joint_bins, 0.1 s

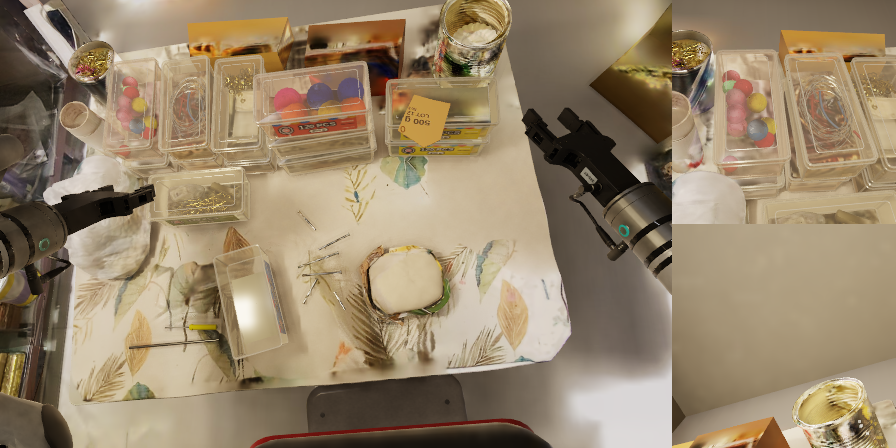R joints -19 129 -73 -116 -115 -53 150, 408 -257 199, 91 25 -32, 11 -91 -40, 54. L joints -22 -105 56 118 140 112 -180, 387 299 199, 55 -15 -82, -14 -99 8, 57. Camera 156 -19 715, 28 8 -96, -9 -99 -11

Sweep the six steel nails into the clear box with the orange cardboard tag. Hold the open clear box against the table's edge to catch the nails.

123 129 116 123 118 133 149 184 118 131 133 121 129 139 116 199
